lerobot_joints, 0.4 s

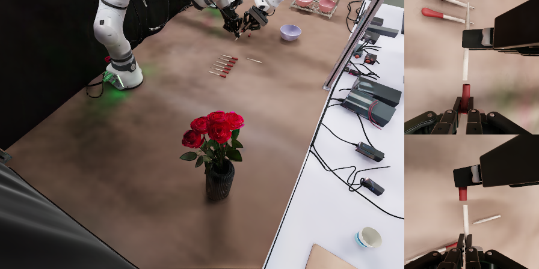R joints 36 29 26 -111 -66 136 18, 393 20 121, 54 1 -84, 84 2 54, 5. L joints 2 45 -48 -96 6 108 40, 399 108 115, -54 -11 -83, -83 -6 55, 12. Camera 847 -1140 869, -29 48 -83, 86 51 0
{"right_j1.pos": 36.4, "right_j2.pos": 29.4, "right_j3.pos": 26.2, "right_j4.pos": -110.8, "right_j5.pos": -66.2, "right_j6.pos": 135.5, "right_j7.pos": 17.6, "right_grip.pos": 6, "left_j1.pos": 1.6, "left_j2.pos": 44.9, "left_j3.pos": -48.1, "left_j4.pos": -96.2, "left_j5.pos": 6.1, "left_j6.pos": 108.3, "left_j7.pos": 39.8, "left_grip.pos": 14}

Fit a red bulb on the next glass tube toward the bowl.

{"right_j1.pos": 36.4, "right_j2.pos": 29.4, "right_j3.pos": 26.2, "right_j4.pos": -110.8, "right_j5.pos": -66.2, "right_j6.pos": 135.5, "right_j7.pos": 17.6, "right_grip.pos": 0, "left_j1.pos": 0.8, "left_j2.pos": 45.8, "left_j3.pos": -47.9, "left_j4.pos": -94.7, "left_j5.pos": 6.0, "left_j6.pos": 108.0, "left_j7.pos": 39.3, "left_grip.pos": 0}
